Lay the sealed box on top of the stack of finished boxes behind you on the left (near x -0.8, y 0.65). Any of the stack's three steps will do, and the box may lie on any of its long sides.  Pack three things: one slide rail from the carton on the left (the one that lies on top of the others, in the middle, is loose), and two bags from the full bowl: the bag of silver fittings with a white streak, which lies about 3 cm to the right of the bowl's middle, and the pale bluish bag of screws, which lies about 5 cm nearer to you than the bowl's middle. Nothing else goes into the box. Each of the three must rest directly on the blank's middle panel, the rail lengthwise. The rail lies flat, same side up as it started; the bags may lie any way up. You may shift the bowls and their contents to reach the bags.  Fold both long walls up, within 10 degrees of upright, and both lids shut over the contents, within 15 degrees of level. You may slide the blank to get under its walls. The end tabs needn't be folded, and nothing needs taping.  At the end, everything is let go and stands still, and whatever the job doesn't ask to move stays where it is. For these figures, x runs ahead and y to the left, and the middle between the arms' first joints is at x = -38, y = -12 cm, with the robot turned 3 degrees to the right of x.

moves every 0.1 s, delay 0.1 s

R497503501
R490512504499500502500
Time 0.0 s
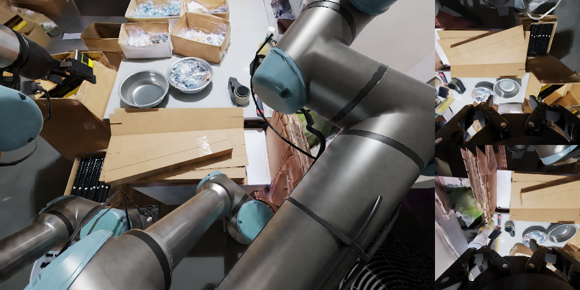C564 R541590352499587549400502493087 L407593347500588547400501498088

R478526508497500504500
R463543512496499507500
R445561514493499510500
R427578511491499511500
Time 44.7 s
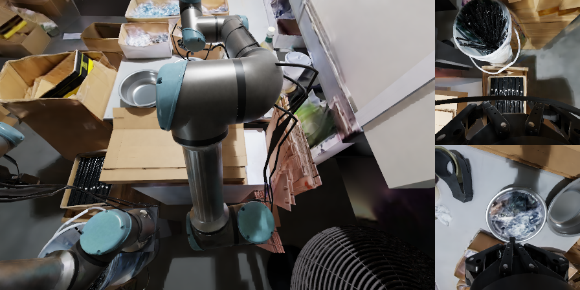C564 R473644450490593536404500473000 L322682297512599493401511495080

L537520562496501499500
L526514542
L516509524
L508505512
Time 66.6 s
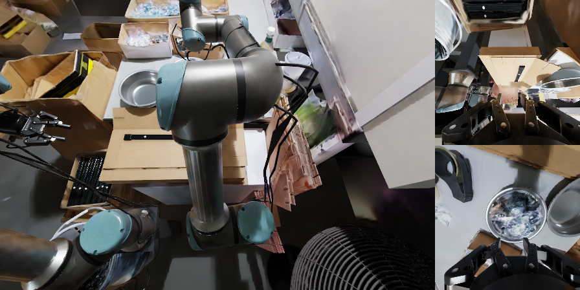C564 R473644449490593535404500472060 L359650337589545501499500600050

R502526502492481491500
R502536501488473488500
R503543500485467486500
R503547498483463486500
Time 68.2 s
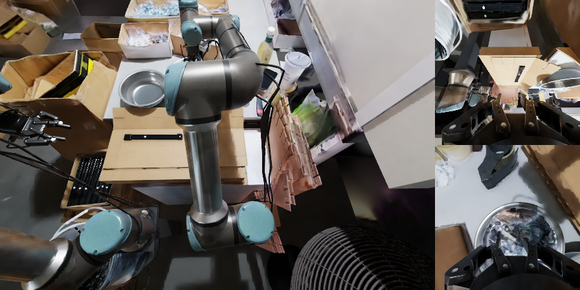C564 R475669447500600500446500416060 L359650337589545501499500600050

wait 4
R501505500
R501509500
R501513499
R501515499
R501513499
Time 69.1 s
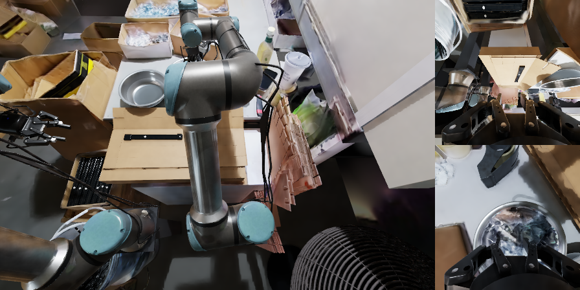C564 R475671448500600501446501416060 L359650337589545501499500600050

R501513499
R501512499
R501511500
R501511500
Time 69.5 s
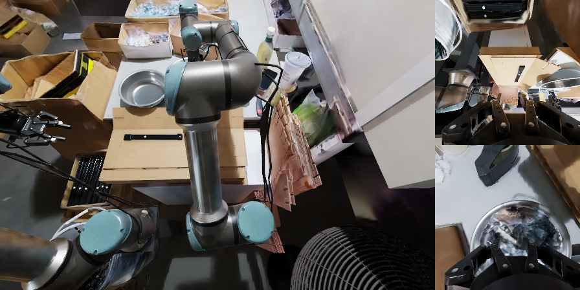C564 R475674447500600501446501416060 L359650337589545501499500600050

R501510500
R501510499
R501509499
R501508499
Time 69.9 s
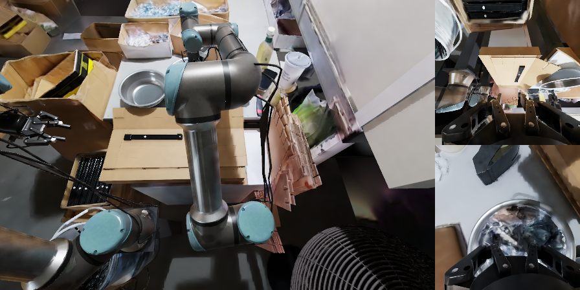C564 R475676447500600501446501416060 L359650337589545501499500600050

R501507499
R501506500
R501506500
R501506500
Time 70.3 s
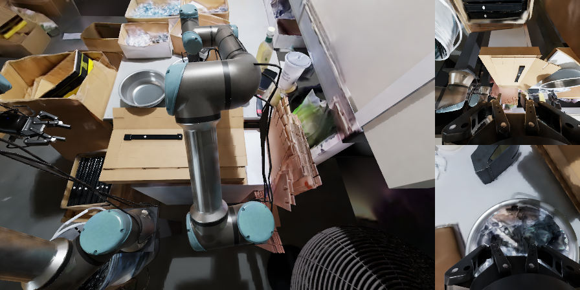C564 R475677447500600501446501416060 L359650337589545501499500600050

R501506500
R501506499
R501505499
R501505499
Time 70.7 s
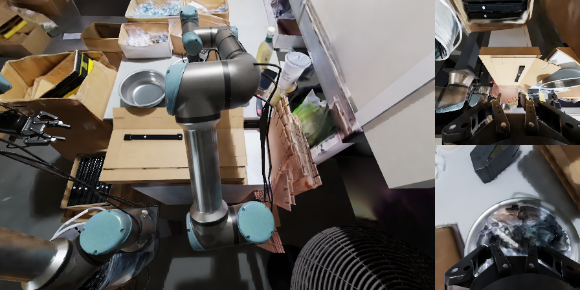C564 R475679448500600501446501416060 L359650337589545501499500600050

R501506499
R501506499
R501506499
R501507498
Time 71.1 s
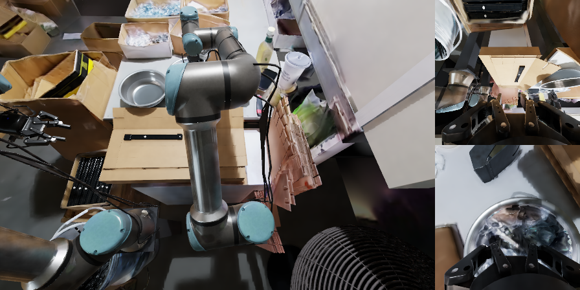C564 R475679448500600501446501416060 L359650337589545501499500600050

R501506498
R501505498
R501505498
R501504498
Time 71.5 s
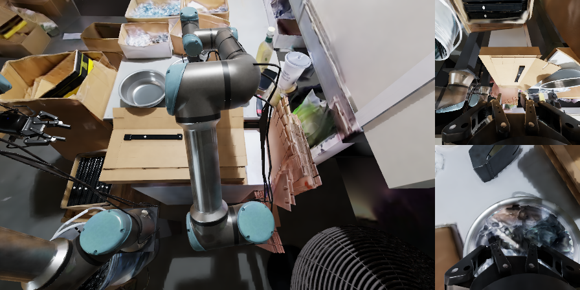C564 R475680448500600501446501416060 L359650337589545501499500600050

R501504498
R501504498
R501504498
R501504498
R501504498
R501504498
R501504498
R501504498
R501503498
R501503498
R501503498499500500460
R501503498499500500460
R501503498499500500460
R501503498
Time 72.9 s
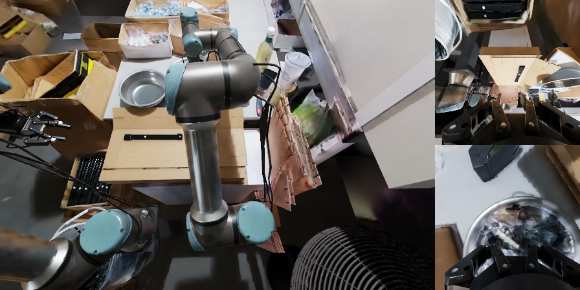C564 R475680448500600501446501416053 L359650337589545501499500600050

R501502498499500500460
R501502498499500500460
R501496498499500500460
R501490498499500500460
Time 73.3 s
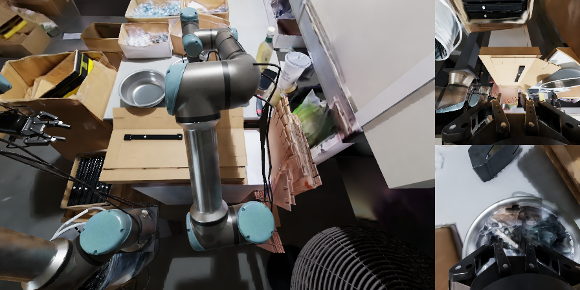C564 R475680448500600501446501416049 L359650337589545501499500600050

R501484499
R501478500
R501473501
R501470501
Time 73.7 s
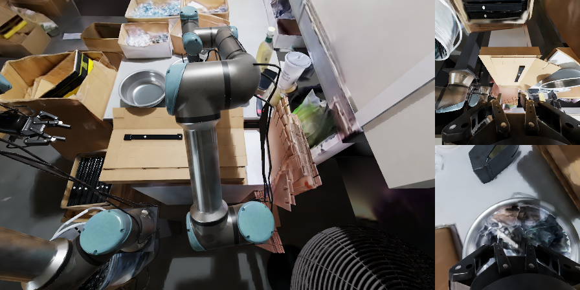C564 R475678447500600499446500416049 L359650337589545501499500600050

R501472501
R501472500
R501472500
R501471499
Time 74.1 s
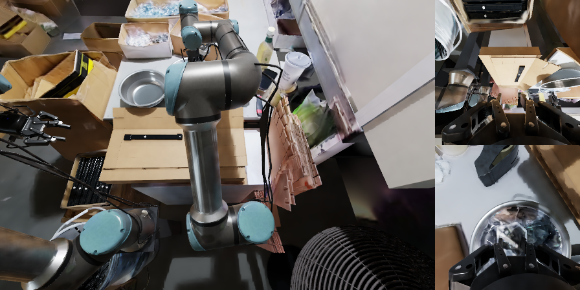C564 R475672447500600499446500416049 L359650337589545501499500600050

R501470499
R501470498
R501470498
R501472498
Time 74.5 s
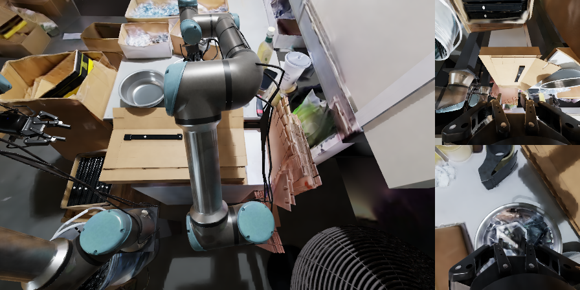C564 R475666447500600499446500416049 L359650337589545501499500600050

R501472497
R501473495
R501473493
R502472492
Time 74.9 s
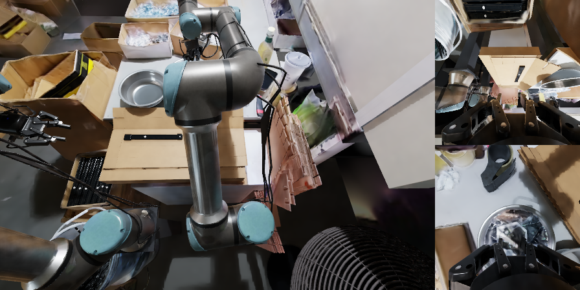C564 R475661446500600499446500416049 L359650337589545501499500600050

R502472491
R502472490
R501474491
R501480493
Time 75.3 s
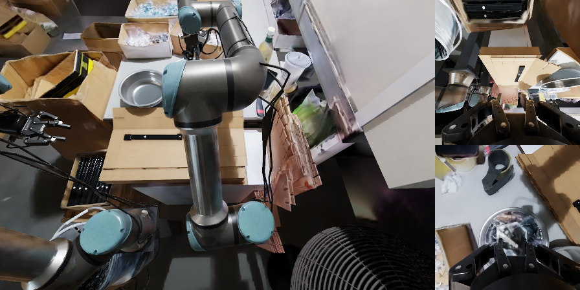C564 R476655444500600500446500416049 L359650337589545501499500600050

R501486495
R501491497
R501494498
R500495499
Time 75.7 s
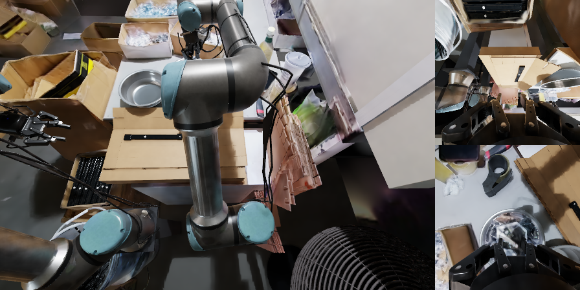C564 R476652443500600500446500416049 L359650337589545501499500600050

R500497499
hold
hold
hold
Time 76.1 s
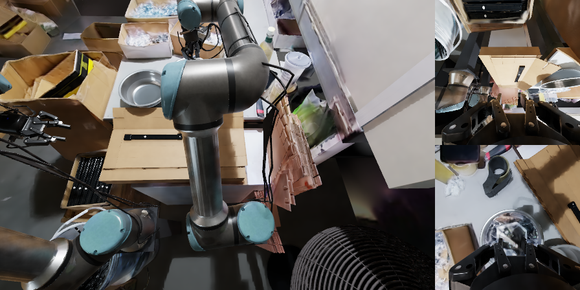C564 R476651442500600500446500416049 L359650337589545501499500600050

R500502501
R500502501
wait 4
R500502498
R499504493500498500490
R498507484500496500490
R496511472500493500490
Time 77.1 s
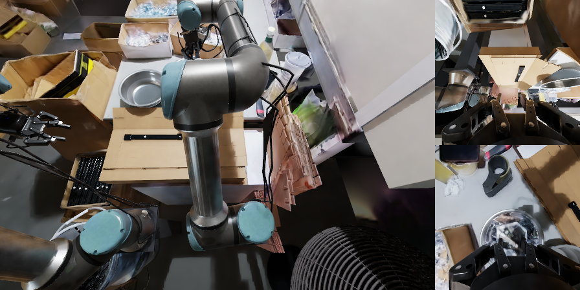C564 R476653442500600500446500416049 L359650337589545501499500600050

R495512459500489500490
R493517446500486500490
R493522433500484500490
R494527421500482500490
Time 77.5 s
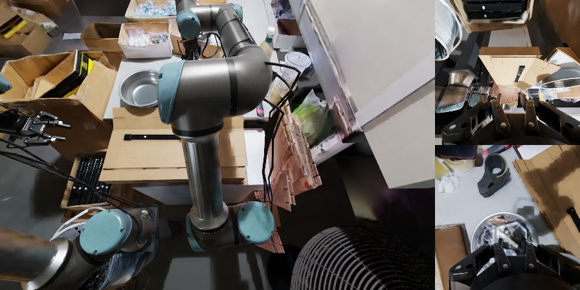C564 R475657432500600500454500411049 L359650337589545501499500600050

R495532410500480500490
R497535400500479500490
R500538392501478500490
R502540387501478500490
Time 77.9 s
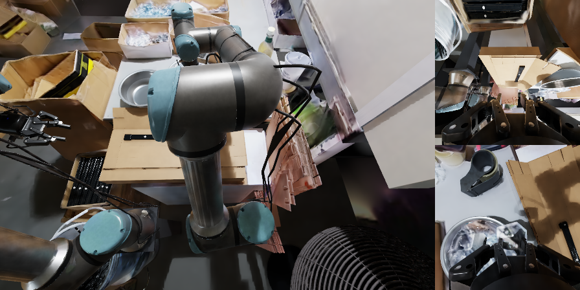C564 R473664414500600499467499406049 L359650337589545501499500600050

R504541384501478500490
R506542384500479500490
R508539389500481500490
R509536397500482500490
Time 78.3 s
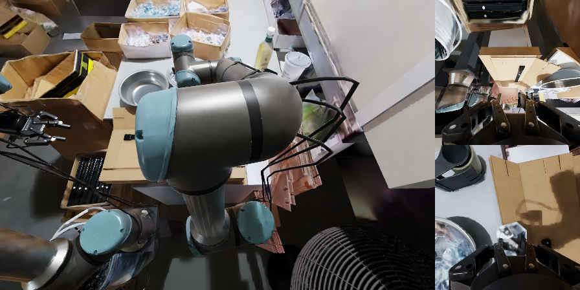C564 R474675383500600500487500401049 L359650337589545501499500600050

R509531409500485500490
R508525424500487500490
R506518444500491500490
R504511463500494500490
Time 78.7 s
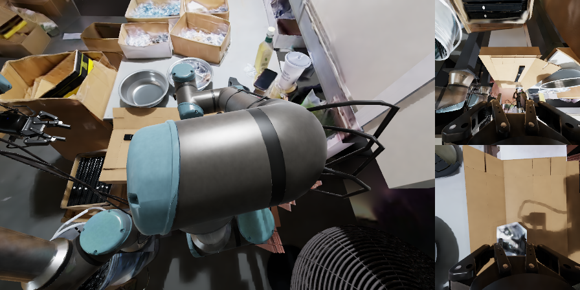C564 R476682364500600500498500400049 L359650337589545501499500600050

R502506479500497500490
R501503489
R500501494
R500500497
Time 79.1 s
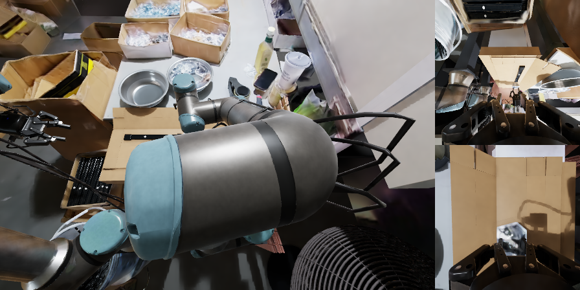C564 R476684358500600499501499400049 L359650337589545501499500600050

R500499498
hold
hold
R500501500
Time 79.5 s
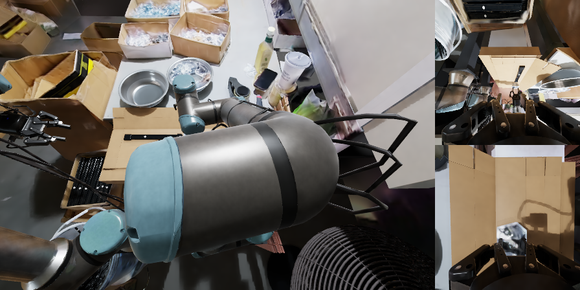C564 R476684357500600500501500400049 L359650337589545501499500600050

R500502500
R500504500
R500505500
R500506500
R500506500
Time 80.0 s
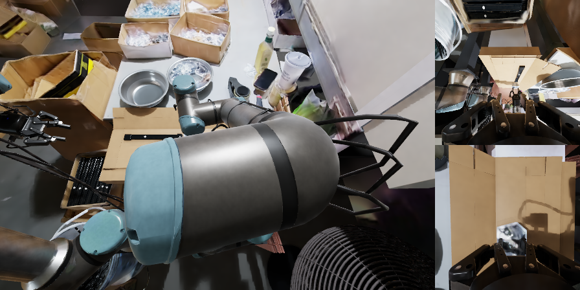C564 R476684357500600500501500400049 L359650337589545501499500600050

R500506500
R500506500
R500506500
R500506500
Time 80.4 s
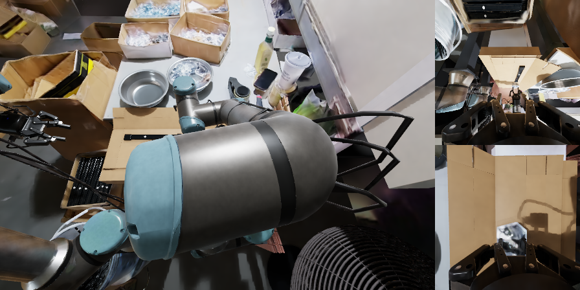C564 R476685357500600500501500400049 L359650337589545501499500600050

R500506500
R500506500
R500506500
R500506500
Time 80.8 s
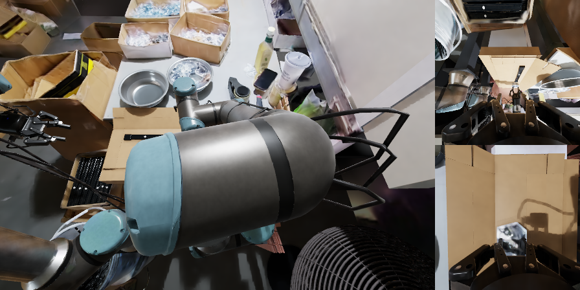C564 R476686357500600500501500400049 L359650337589545501499500600050

R500506501
R500505501
R500504500
R500503500
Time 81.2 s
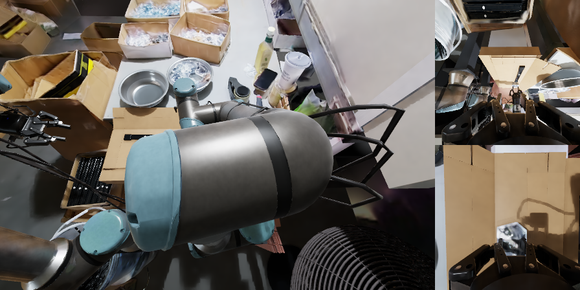C564 R476687357500600500501500400049 L359650337589545501499500600050

R500502500
hold
R501501500500500500527
R500500500500500500527
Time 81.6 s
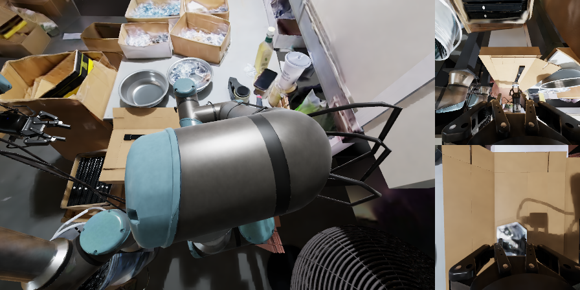C564 R476688357500600500501500400049 L359650337589545501499500600050

R500499501500500500527
R500499500500500500527
R500493500500500500527
R500487500500500500514
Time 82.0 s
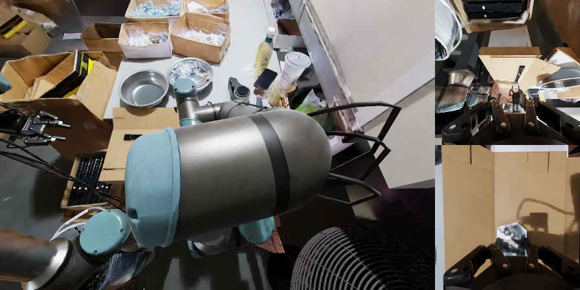C564 R476688357500600499501499400075 L359650337589545501499500600050

R500481501
R500476501
R500475501
R500474501
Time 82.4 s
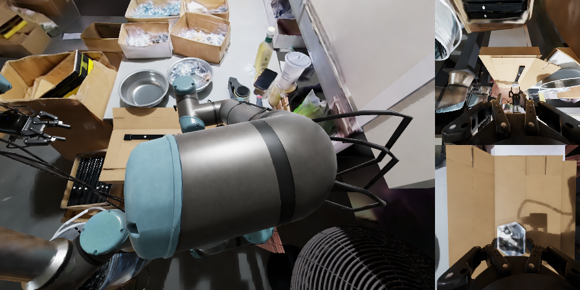C564 R476684357500600499501499400075 L359650337589545501499500600050

R500473501
R500474501
R500479501
R500485501
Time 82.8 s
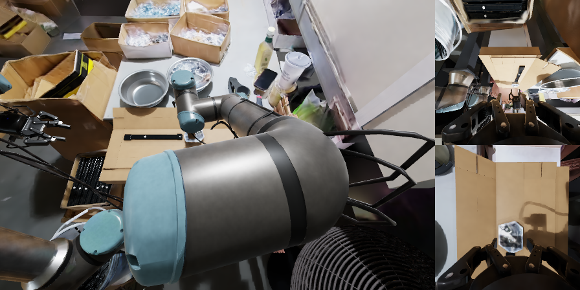C564 R476678357500600499501499400075 L359650337589545501499500600050

R500491501
R500494501
R500496501
R500498501
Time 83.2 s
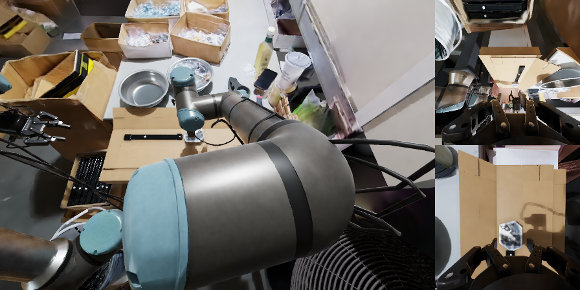C564 R476676357500600499501499400075 L359650337589545501499500600050

hold
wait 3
R499499504
R497497513500504501500
R494493527499508501500
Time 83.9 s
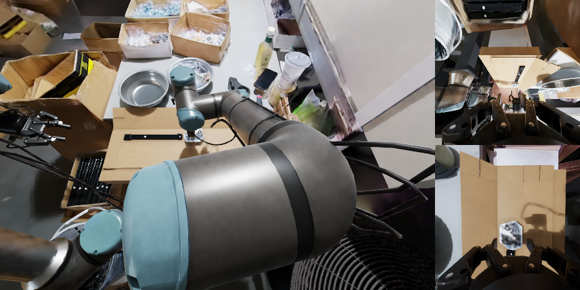C564 R476675358500600500501500400075 L359650337589545501499500600050

R491490543498514502500
R487486560497520503500
R485484576496525504500
R483483589495530504500
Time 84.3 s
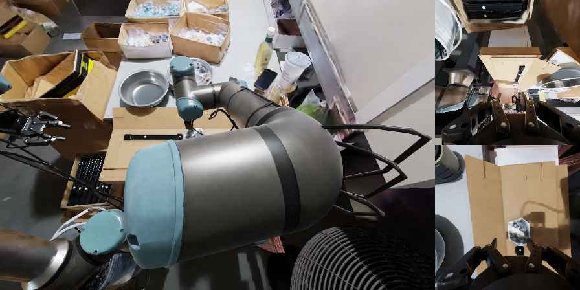C564 R474672369498600499489499401075 L359650337589545501499500600050

R483483599494533505500
R483484605493536505500
R485487608492538505500
R487490608491539504500
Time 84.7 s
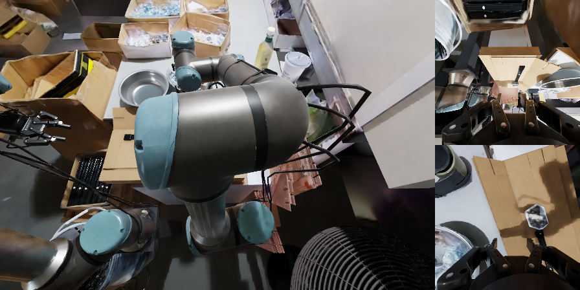C564 R470668393493600496462493408075 L359650337589545501499500600050

R489494604491539504500
R492497597491537503500
R494501588491535503500
R496503577492532503500
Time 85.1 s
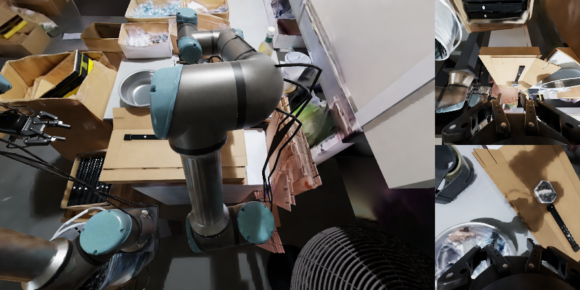C564 R468665418488599492436486425075 L359650337589545501499500600050

R498505565492528502500
R499506552494523502500
R500506537495517501500
R500505523497511501500
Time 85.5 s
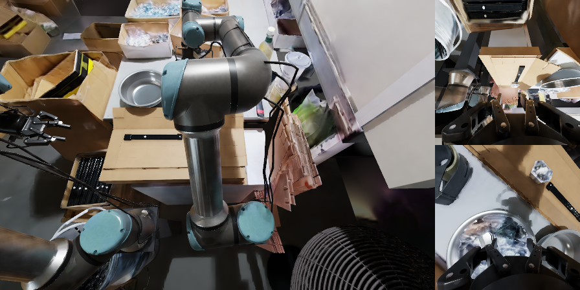C564 R467666433484598490421481442075 L359650337589545501499500600050

R500504513498506501500
R500503506498503500500
R500503502
R500503501
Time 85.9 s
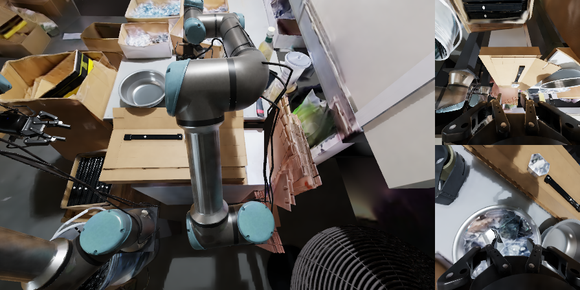C564 R467666437483598489418479446075 L359650337589545501499500600050

R500503500
R500503499
R500502499
hold
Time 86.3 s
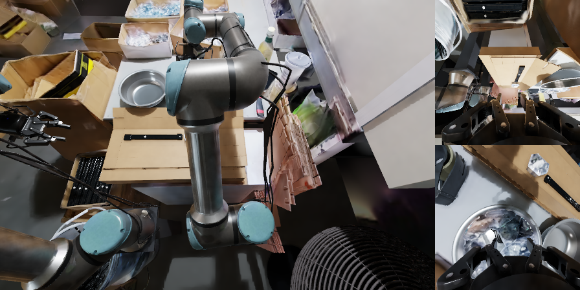C564 R468667437483598488418479447075 L359650337589545501499500600050

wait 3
R500506499
R500511499
R500516498
R500519498
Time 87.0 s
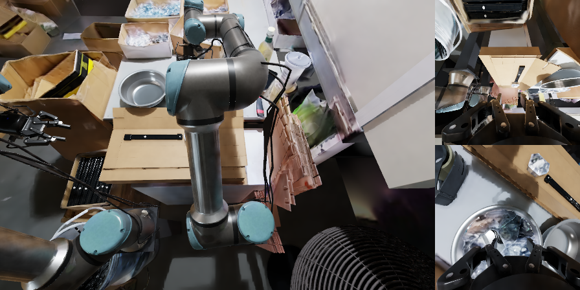C564 R468668437483598488418479447075 L359650337589545501499500600050

R500518498
R500517498
R500516498
R500516499
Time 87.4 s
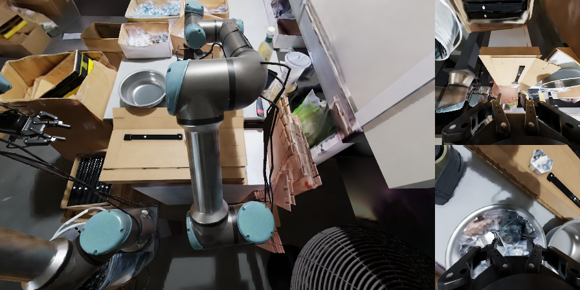C564 R468672436483598488418479447075 L359650337589545501499500600050

R500515499
R500514500
R500513500
R500512500
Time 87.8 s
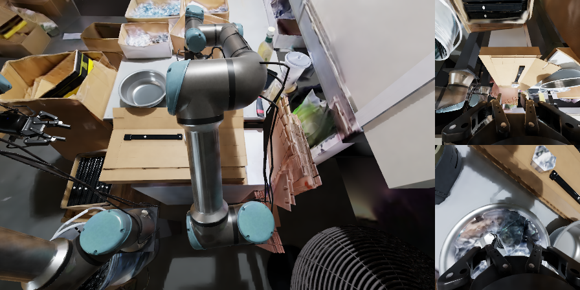C564 R468676436483598488418479447075 L359650337589545501499500600050

R500511500
R500510499
R500509499
R500508499
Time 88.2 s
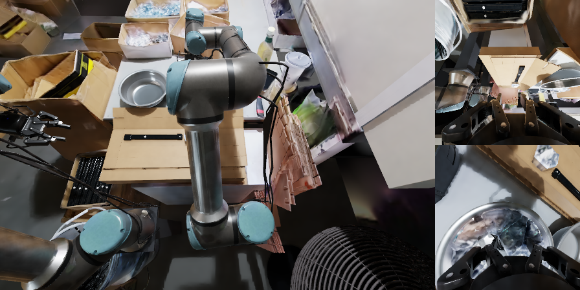C564 R468678436483598488418479447075 L359650337589545501499500600050

R500507500
R500506500
R500506500
R500505500
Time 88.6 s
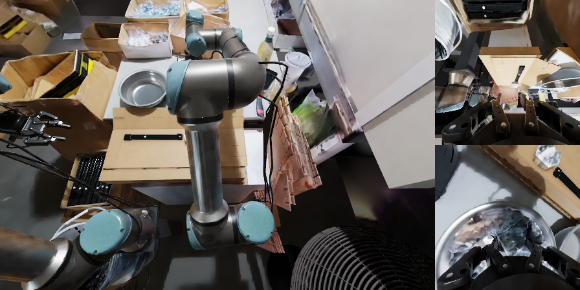C564 R468680436483598488418479447075 L359650337589545501499500600050

R500505500
R500505500
R500505500
R500505499
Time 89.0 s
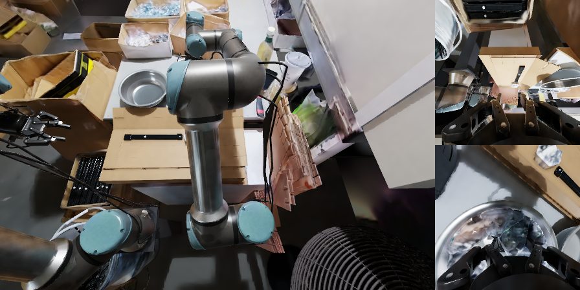C564 R468681436483598488418479447075 L359650337589545501499500600050

R500505499
R500505499
R500506499
R500506499
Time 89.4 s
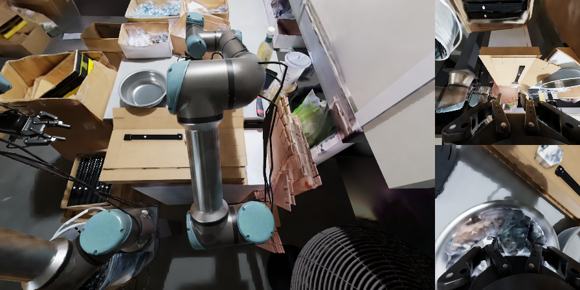C564 R468681436483598488418479447076 L359650337589545501499500600050

R500505500
R500504499
R500503499
R500503499
